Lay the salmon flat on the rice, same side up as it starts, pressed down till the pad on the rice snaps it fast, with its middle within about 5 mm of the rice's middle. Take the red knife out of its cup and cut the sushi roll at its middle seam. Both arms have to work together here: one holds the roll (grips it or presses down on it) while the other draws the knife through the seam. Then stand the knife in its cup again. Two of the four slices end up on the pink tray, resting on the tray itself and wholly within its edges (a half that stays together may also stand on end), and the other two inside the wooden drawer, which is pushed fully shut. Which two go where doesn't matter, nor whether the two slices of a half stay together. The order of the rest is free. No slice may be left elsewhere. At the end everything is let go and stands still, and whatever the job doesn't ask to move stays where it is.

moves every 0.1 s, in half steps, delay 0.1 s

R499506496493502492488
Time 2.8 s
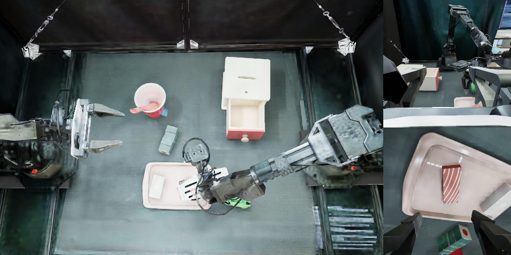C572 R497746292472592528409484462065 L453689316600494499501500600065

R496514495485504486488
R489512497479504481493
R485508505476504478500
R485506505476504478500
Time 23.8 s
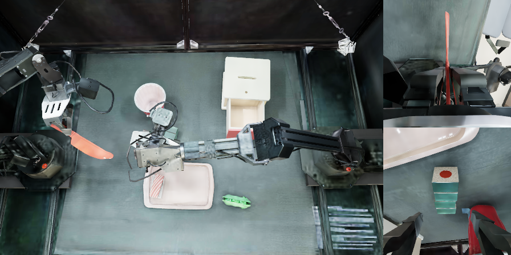C572 R474741324517587547405501533063 L414703317511585448483553583004

R502504499
hold
hold
hold
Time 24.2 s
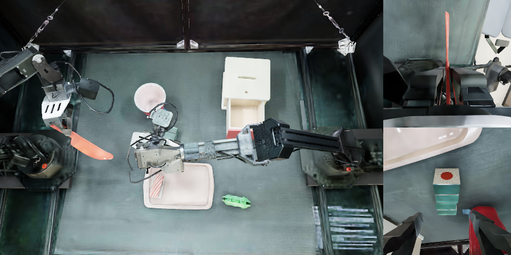C572 R475742324517587547405501532063 L414703317511584447483554583004

hold
R500520500
R501538497
R501548497
R501532496
R501526496
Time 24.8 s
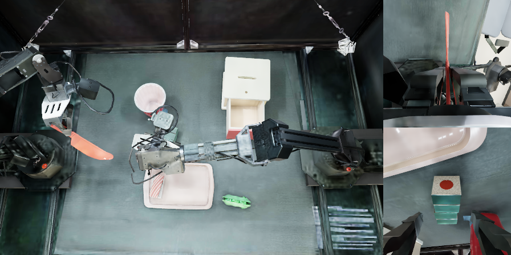C572 R475747324517587547405501532063 L414703317511584447483554583004

R501526497
R501526497
R501518497
R501516497
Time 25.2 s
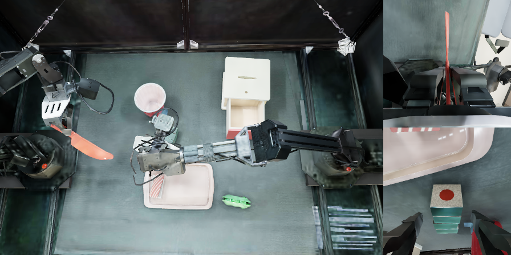C572 R475752324517586547405501532063 L414703317511584447483554583004

R502516499
R501520497
R501518497
R501516496
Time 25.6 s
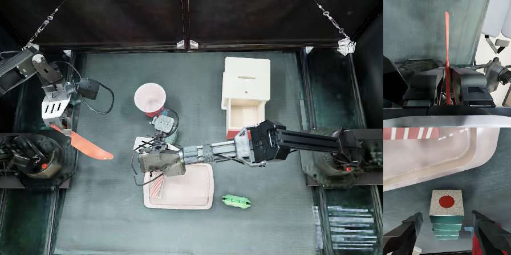C572 R475754324517586547405501532063 L414703317511584447484554583004

R501512497
R501506497
R503504497
R503502495
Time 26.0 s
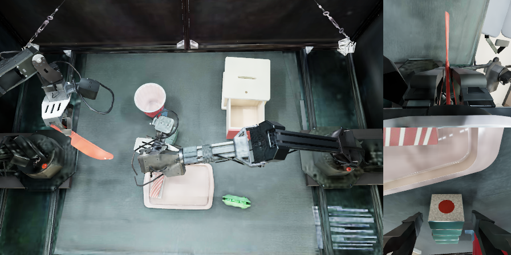C572 R475755324517586547405501532063 L414703317511584447484554583004

R501502497
hold
hold
hold
R499500498498502501460
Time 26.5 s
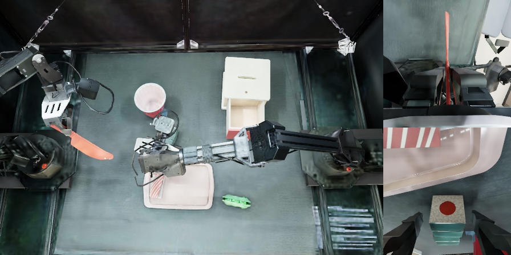C572 R475756323517587547405501532063 L414703317511584447484554583004

R499500498500502500460
R500500500500500500460
R498498501500500500464
R499498503500500500464
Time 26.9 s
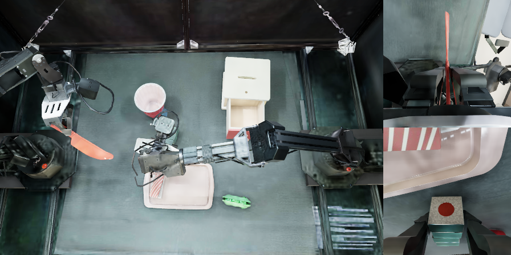C572 R475756323517587547406501533037 L414703317511584447484554583004

R498498501500500500464
R498470501
R500442500
R491434486497474497490
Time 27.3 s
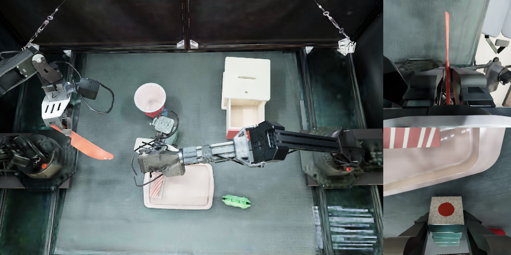C572 R475754323519586547406503533037 L414703317512584447484554583005

R480428471497450497490
R463432451496434499490
R457450438494428502490
R452462429493426504490 L498524480485522500496
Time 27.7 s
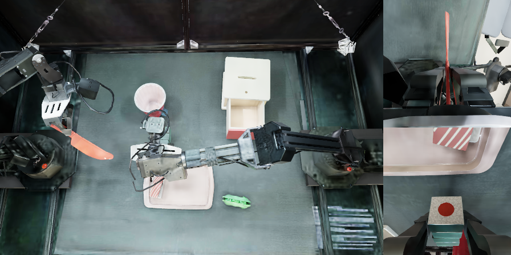C572 R472747318508587548400507503037 L414703317512584447484554583005

R448466428494426506490 L495548459470544499496
R446470423494426508490 L494564441458558492496
R445476421494426508490 L492564435455560485496
R445476415495426510490 L497562438457554472496
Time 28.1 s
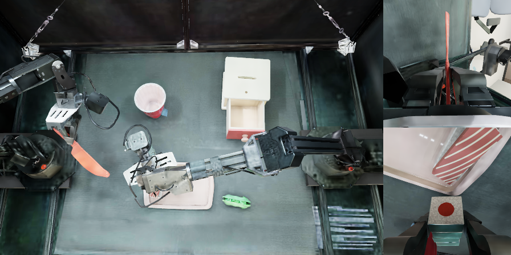C572 R462744303483589541413506451037 L414712309497572430514570571004

R447478412495426510490 L500560441459550463496
R451480417495428510490 L505556444462544453496
R453482418495428512490 L505554444465542448496
R457490425497428511490 L506552448468540445496
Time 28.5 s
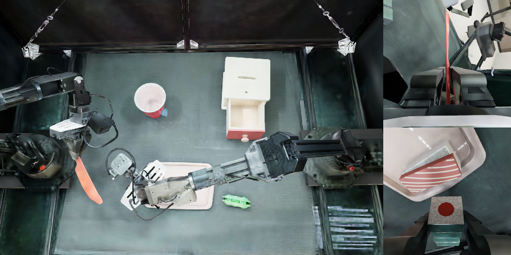C572 R453745289464589527444503417037 L416721300493556418555571544004

R462492426499426511490 L507548449471538442496
R466498439499426511490 L510546453473534441496
R472506450501428510490 L510542453473532441496
R483516472498454507490 L515538455474528437496
